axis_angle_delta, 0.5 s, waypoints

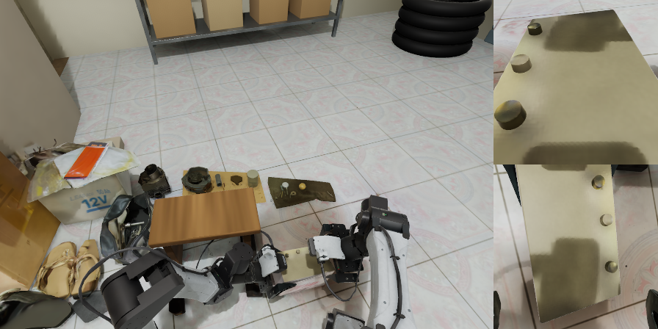R 172 -240 189, 20 41 -89, 97 1 23, 98. L 181 -139 102, 13 -93 -33, -99 -12 -4, 90. Camera -120 -25 877, 70 -2 -72, -7 -100 -4

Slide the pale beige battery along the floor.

right position: 0.0 0.0 0.0; rotation: 0.39 0.86 -0.31 0.1
left position: -0.2 0.4 0.0; rotation: -0.37 -0.06 -0.93 0.6; gripper: 7.9
